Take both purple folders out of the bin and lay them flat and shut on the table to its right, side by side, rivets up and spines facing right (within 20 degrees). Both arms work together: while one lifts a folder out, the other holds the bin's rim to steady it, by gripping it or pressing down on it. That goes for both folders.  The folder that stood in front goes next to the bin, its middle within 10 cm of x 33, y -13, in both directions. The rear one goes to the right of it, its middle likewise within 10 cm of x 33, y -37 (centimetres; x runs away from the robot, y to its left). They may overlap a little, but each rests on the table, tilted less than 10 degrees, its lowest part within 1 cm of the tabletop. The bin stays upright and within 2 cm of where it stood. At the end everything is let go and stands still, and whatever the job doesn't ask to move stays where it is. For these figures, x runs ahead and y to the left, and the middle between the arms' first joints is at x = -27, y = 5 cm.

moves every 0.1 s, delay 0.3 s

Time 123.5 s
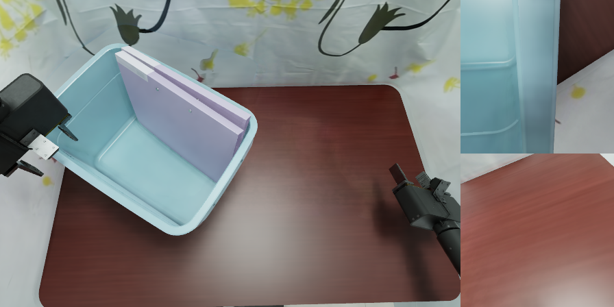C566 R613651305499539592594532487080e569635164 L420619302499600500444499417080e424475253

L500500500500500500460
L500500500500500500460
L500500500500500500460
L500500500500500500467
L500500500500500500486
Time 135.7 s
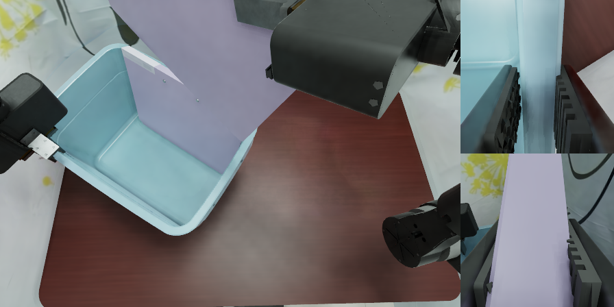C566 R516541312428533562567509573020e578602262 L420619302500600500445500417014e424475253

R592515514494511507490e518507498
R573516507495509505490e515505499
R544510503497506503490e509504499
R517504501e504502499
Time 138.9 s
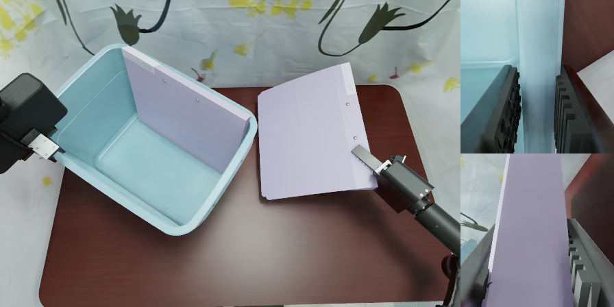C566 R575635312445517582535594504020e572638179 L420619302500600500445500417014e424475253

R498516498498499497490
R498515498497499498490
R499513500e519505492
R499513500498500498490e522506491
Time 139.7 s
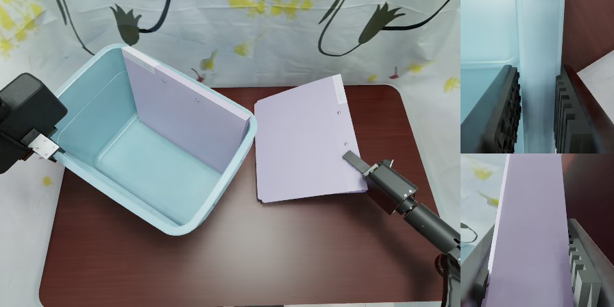C566 R574646312445524580539592499020e583641174 L420619302500600500445500417014e424475253

R498513500e517504494
R498515498498499498490
R499515499497499498490
R499513500
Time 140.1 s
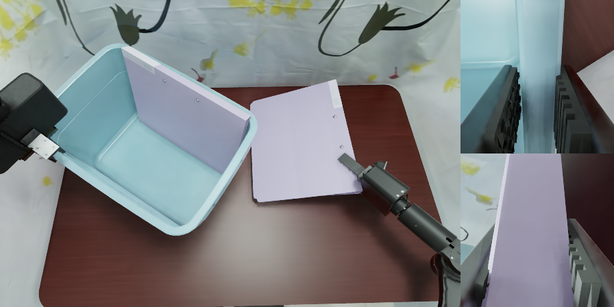C566 R573650312446527580541591497020e586642173 L420619302500600500445500417014e424475253

R499513500499500498490
R498514499498500498490e509502497
R500509499498499496514e513502498
R503506498498499493500
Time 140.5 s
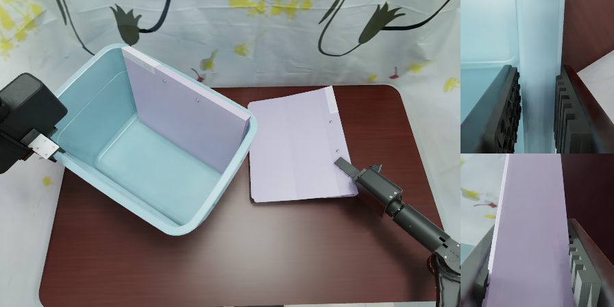C566 R573656312446530579543590495020e589642172 L420619302500600500445500417014e424475253

R504503499499499493521
R503501499499499493513
R504502500498499493528
R504502500499499493523
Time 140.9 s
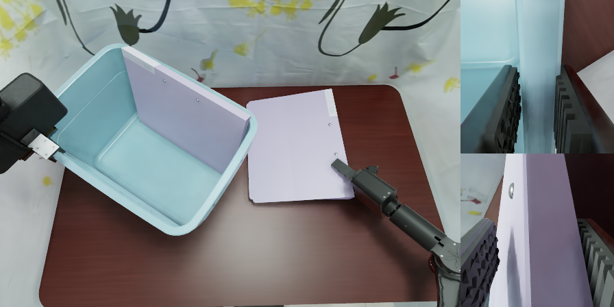C566 R574659312448536577550586493042e592643172 L420619302500600500445500417014e424475253

R508500499500500496509
R511499497
R514500496
R514501496
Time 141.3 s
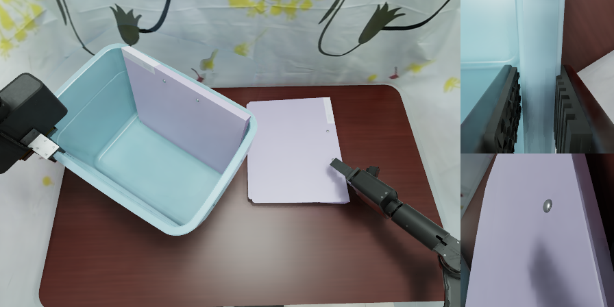C566 R575660311451542576558581492070e594643172 L420619302500600500445500417014e424475253

R508488497500497500500
R502474499500494500500
R501467501500493499500
R500465502501493499500
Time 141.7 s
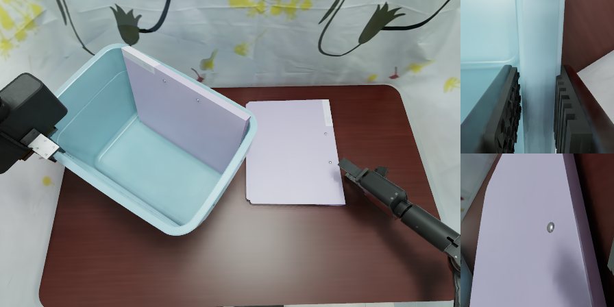C566 R579657309448543574557582493070e598644174 L420619302500600500445500417014e424475253

R501479502501496499500
R502494502
hold
hold
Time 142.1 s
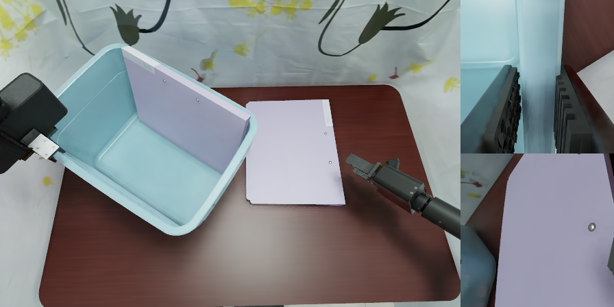C566 R579646309443542570558581498070e603644178 L420619302500600500445500417014e424475253

hold
R493495500502498497500
R487490500505496495500
R477482501508492492500
R471477502509490489500
R470474503510490488500
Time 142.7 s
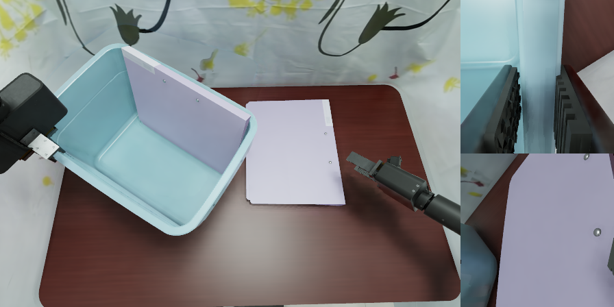C566 R577645309443543570561579502070e604645180 L420619302500600500445500417014e424475253

R470474502511489489500
R469474502511489489500
R470475503510490488500
R469474503510490488500
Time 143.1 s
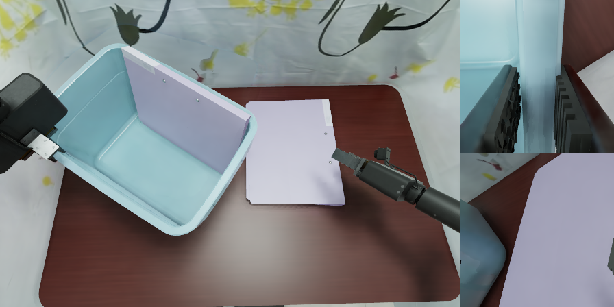C566 R565635310439542567571567523070e605645186 L420619302500600500445500417014e424475253

R469473503511489489500
R469473503511489489500
R470474503511490488500
R469473503511489488500
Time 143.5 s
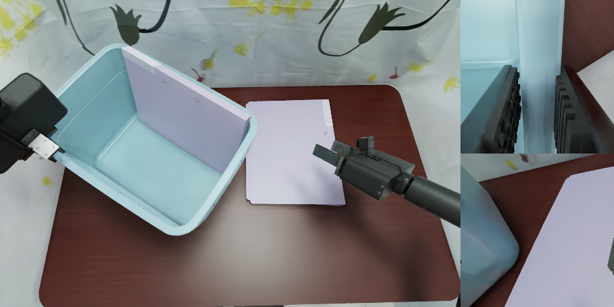C566 R552625311436543564576549543070e606645195 L420619302500600500445500417014e424475253

R469473502511489489500
R470472503511490489500
R469473503510490488500
R469472503511489488500
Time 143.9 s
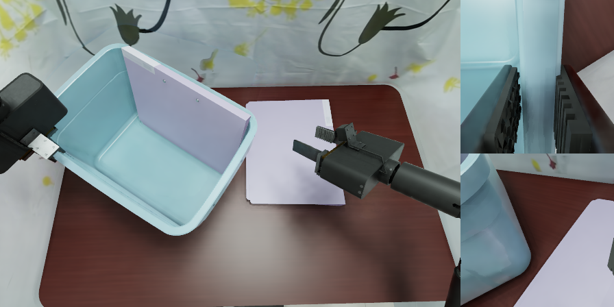C566 R538614311434545560574525563070e605642210 L420619302500600500445500417014e424475253

R469472503511489489500
R469473503511490489500
R468473503511489489500
R474477502509491491500
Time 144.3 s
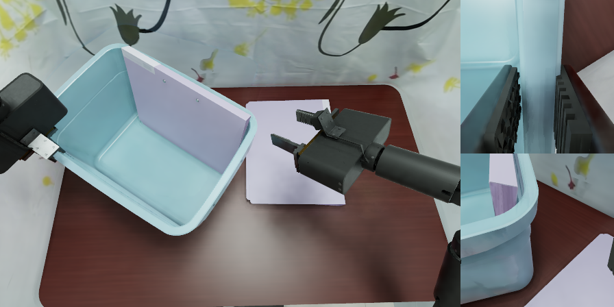C566 R527605312433547557567506574070e603638224 L420619302500600500445500417014e424475253

R481482502507494493500
R490490501503497497500
R497496500
hold
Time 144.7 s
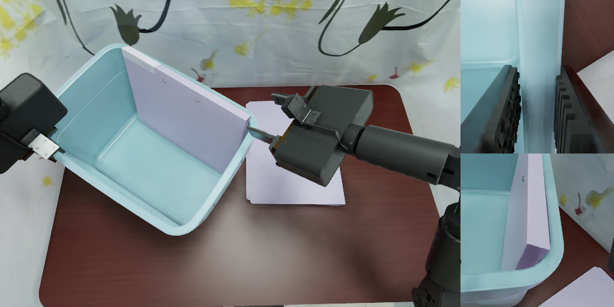C566 R516596312432549555556487582070e600632235 L420619302500600500445500417014e424475253

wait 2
R496504502
R494509503
R493511502
R493511502
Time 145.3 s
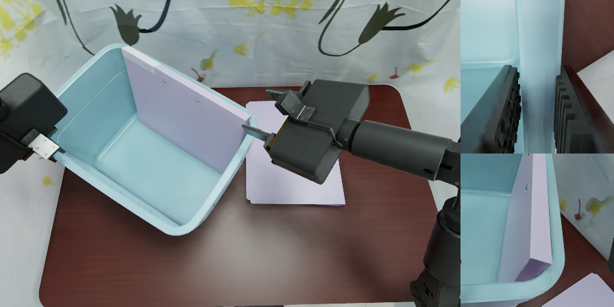C566 R515596313432549555556486582070e599631237 L420619302500600500445500417014e424475253

R492511503
R492511503
R493510502
R493511502
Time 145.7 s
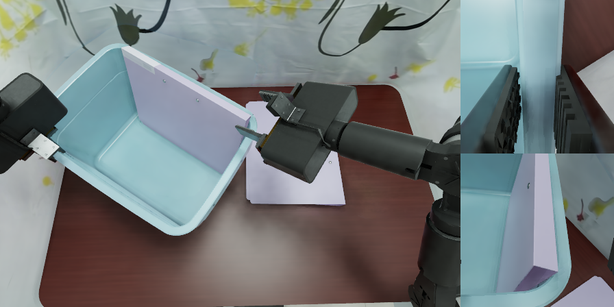C566 R512600314432549555556486582070e598632236 L420619302500600500445500417014e424475253

R493511503
R492511503
R493511503
R494512502
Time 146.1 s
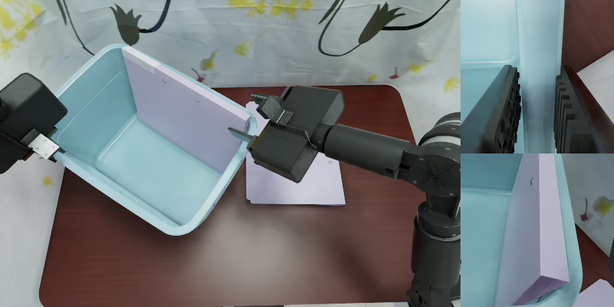C566 R509604316432549555556486582070e597633234 L420619302500600500445500417014e424475253

R495513502
R495513503
R495512503
R495512503
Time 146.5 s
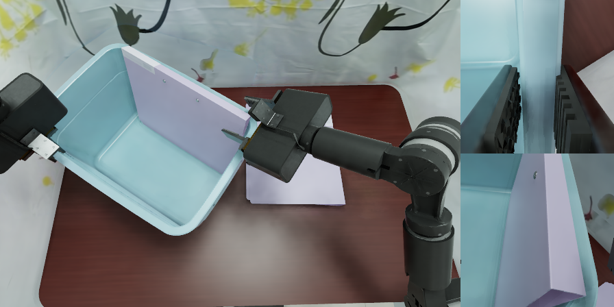C566 R506609317432549555556486582070e597634232 L420619302500600500445500417014e424475253

R492507501499500500493
R489502498498500500493
R487498498498500501491
R487498499498500502493
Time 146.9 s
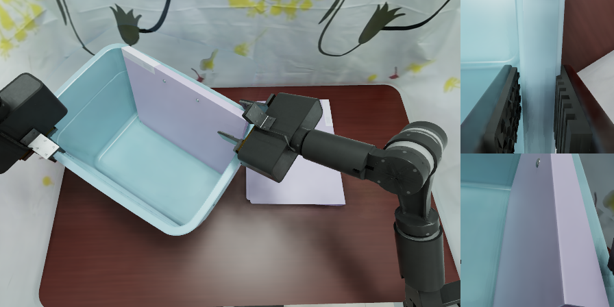C566 R504613318432550554556487582065e595634230 L420619302500600500445500417014e424475253

R488499502497500501493
R488500504497500500495
R487499505497500499495
R487499505497500499500
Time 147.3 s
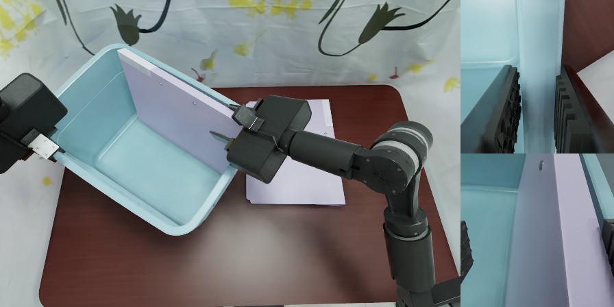C566 R499613318432551552556491582055e591633232 L420619302500600500445500417014e424475253

R487498505497500500494
R488498505497500500495
R488498505497500500494
R488499505497500500500e498490515
